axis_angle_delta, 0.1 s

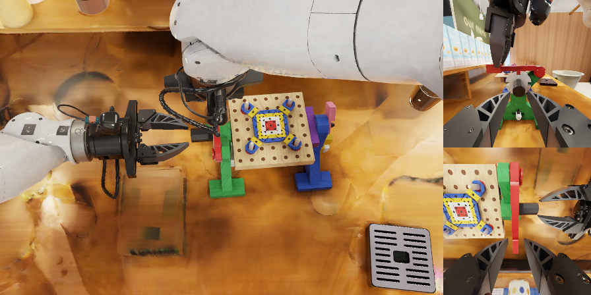R 471 41 188, 25 2 -97, -4 100 1, 30. L 420 100 126, 4 -100 -3, -100 -4 0, 41. Camera 94 39 784, 42 -1 -91, -4 -100 0

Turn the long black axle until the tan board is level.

right position: 0.3 -0.1 -0.6; rotation: -0.22 -0.95 0.21 0.2; gripper: 3.1
left position: -0.1 -0.4 0.1; rotation: -0.88 0.03 0.48 0.4; gripper: 4.0
